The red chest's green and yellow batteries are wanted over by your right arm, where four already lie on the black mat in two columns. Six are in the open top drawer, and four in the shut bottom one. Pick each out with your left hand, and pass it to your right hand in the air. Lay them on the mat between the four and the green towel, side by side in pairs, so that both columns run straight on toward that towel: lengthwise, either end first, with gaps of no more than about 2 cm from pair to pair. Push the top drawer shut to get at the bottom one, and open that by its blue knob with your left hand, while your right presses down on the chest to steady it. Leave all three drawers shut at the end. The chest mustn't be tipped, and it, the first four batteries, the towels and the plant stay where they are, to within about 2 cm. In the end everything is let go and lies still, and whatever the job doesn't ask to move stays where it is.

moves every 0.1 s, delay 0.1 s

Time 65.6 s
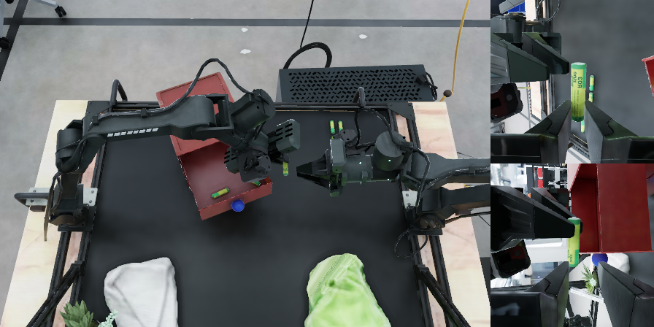C566 R528698332401516502516599501022 L523698339570572494428570501009

R498497498499500503500 L501500500500501499492
hold
hold
hold
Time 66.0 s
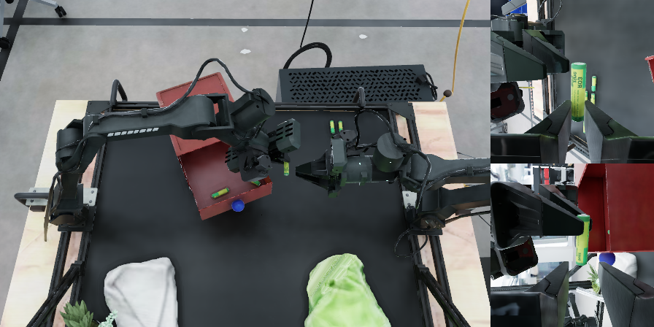C566 R527697332401513502513599500022 L523698339570571494429570501009

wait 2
R494501501
R488501502501500500500
R486500502
R490500501
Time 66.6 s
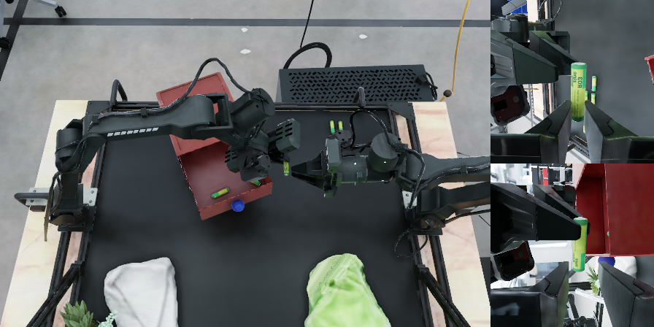C566 R524697332401514502514599501022 L523698339570571493429570501009

R493500501501499500500
R495500501
R496499500
R498499500500500500478
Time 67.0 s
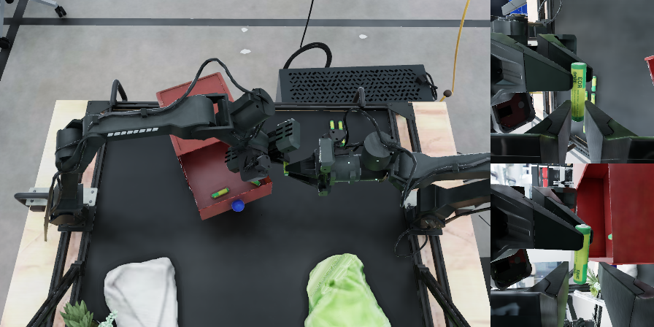C566 R522698333401514501514599502022 L523698339570571493429570501009

R499499500500500500478
R500499500500500500489
R500499500500500500491
R500499500500500501491
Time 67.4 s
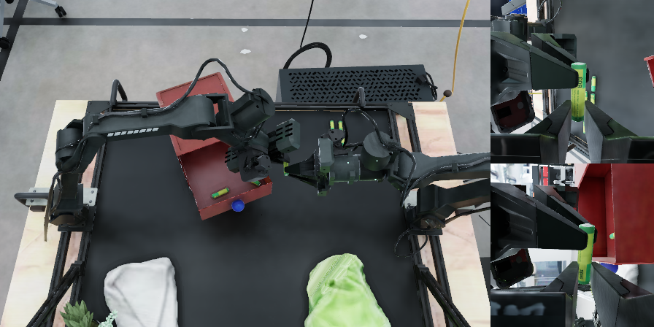C566 R522698332401514501514599502009 L523698339570571493429570501009

R500500500500500501491
L500499499500500500514
L500500500500500500513
R501500500 L499498500501500500510
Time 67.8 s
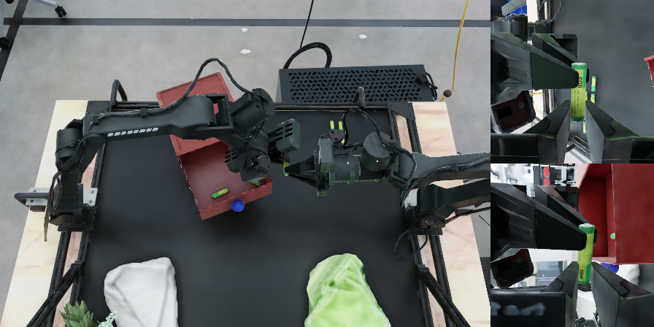C566 R522698332401513501513599502009 L523698339570571493429570501015

R502499500 L497498501
R505504502500500496491 L494498500501501501500
R508508503500500493491 L493500500502503502500
R509511504500500492491 L492502499502504503500
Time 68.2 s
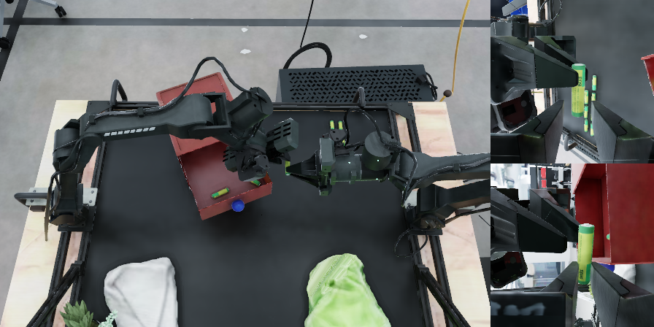C566 R524700333402519502519598501009 L521697339569572493428570504021

R509510504500500493491 L493502499502504503500
R509509504500500493491 L493502498502505503500
R509509504500500492491 L494504499503505503500
R509510504500500492491 L494504498503506503500
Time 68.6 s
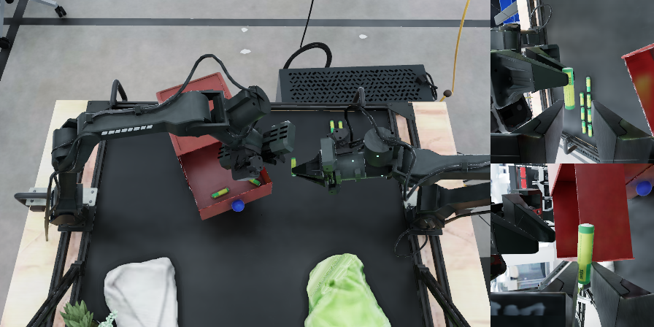C566 R527703335404528501528596501009 L519697338567574491427567510021

R508509504501500493491 L494504499503505503500
R508510504501500493491 L493504498503505504500
R509510505500500493491 L493505498503505504500
R510510504500499492491 L493505499503505504500
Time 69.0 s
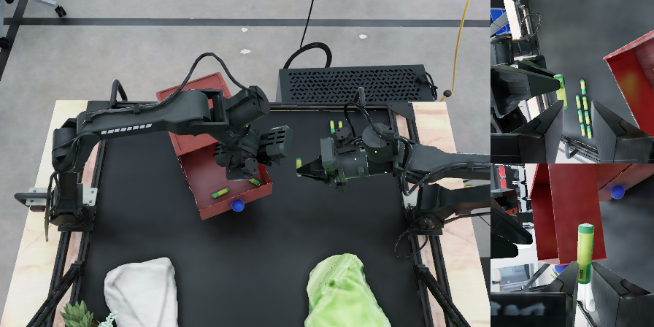C566 R531708336407538502538593501009 L516698338563577489425563518021

R509509504500500493491 L494505499503505503500
R508509503500500493491 L494505498503506503500
R508510504500500493491 L494505498503506504500
R509510505500500492491 L493505498503506504500
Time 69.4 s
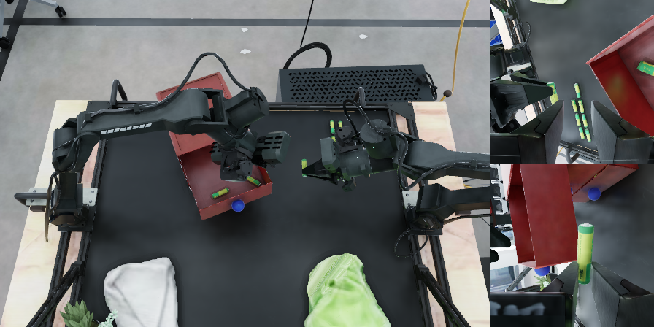C566 R534712338412548501548588501009 L513700337558580488424559526021

R509510504500500492491 L493505499503505504500
R509510504500500493491 L494505499504505504500
R509510504500500493491 L494505498504505504500
R509510505500500492491 L494505498503506503500
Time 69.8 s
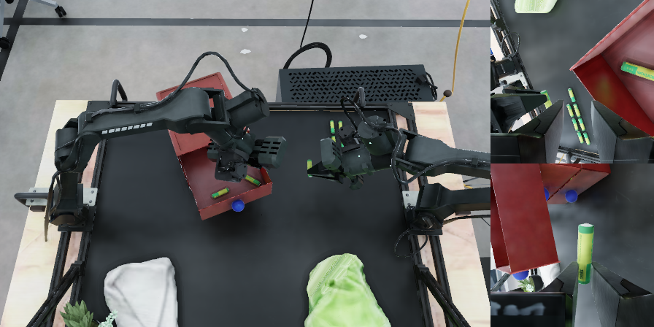C566 R538716339418557501557582500009 L511701336553584487423554535021

R508509504500500492491 L493505499503505503500
R508510504500500493491 L493505498503505504500
R509510504500500493491 L493505498503506504500
R510511505500500492491 L493504498503506504500
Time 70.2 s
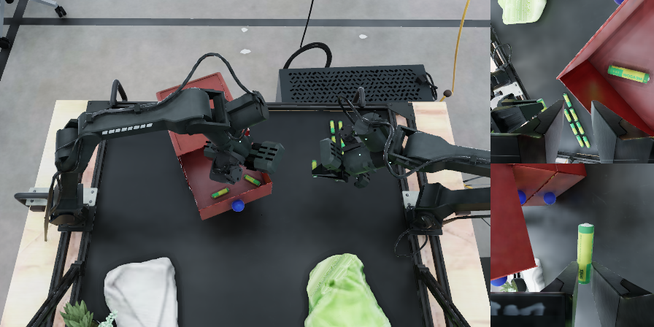C566 R543721341425566501566575500009 L508702336548587487424549544021

R509510504500499492491 L494505499503506503500
R509510505500500492491 L494504500503505503500
R509510504500500492491 L493506498503505504500
R509510505501500493491 L493505498504505504500
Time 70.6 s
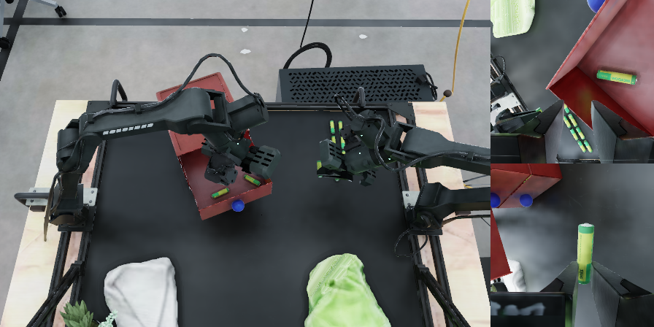C566 R546725342432573500573568500009 L505703335544589486426545551021

R509510505500500493491 L494505498503505504500
R509510504500500493491 L494504499503506504500
R509511504500500492491 L493505499503506504500
R509511505501500492491 L493505499503506503500
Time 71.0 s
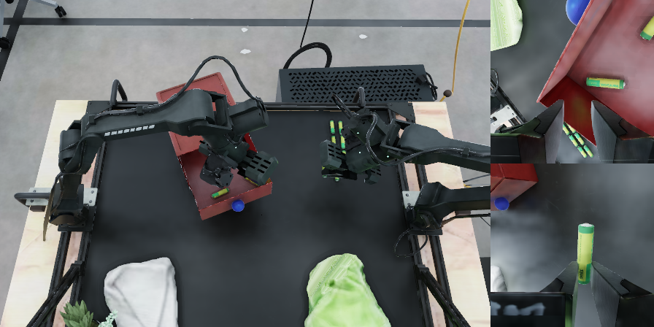C566 R550729344441581500581559500009 L502705334538592487429538559021

R508510505500500493491 L493505499503505503500
R509509505500500493491 L493505499504505504500
R509510505500500492491 L493505499504505504500
R509511505500500492491 L493504499503505504500
